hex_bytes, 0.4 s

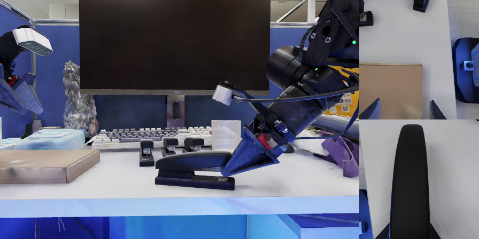R 76 87 356, -70 70 17, 25 1 97, 32. L -247 -1 389, 70 71 1, 3 -2 -100, 46. Camera 117, 0 4 100, 100 0 0

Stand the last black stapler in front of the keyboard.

7EF7EE8068127F880880E8008008008008008007A6
